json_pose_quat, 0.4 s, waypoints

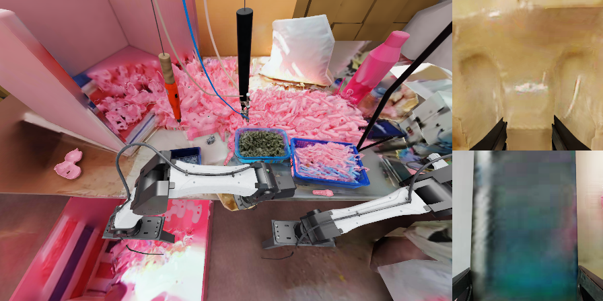R 181 -771 60, 36 9 -93, 4 -100 -7, 79. L 105 -103 68, 19 11 -98, 38 -92 -3, 31. Camera -85 -48 663, 56 3 -82, 3 -100 -2
{"right": {"position": [0.181, -0.771, 0.060], "rotation": [0.041, -0.982, -0.014, -0.183], "gripper": 0.079}, "left": {"position": [0.105, -0.103, 0.068], "rotation": [0.034, -0.975, -0.192, -0.103], "gripper": 0.031}}

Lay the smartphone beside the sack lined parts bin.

{"right": {"position": [0.184, -0.779, 0.086], "rotation": [0.016, -0.978, -0.017, -0.209], "gripper": 0.039}, "left": {"position": [0.110, -0.097, 0.085], "rotation": [0.035, -0.973, -0.192, -0.126], "gripper": 0.000}}
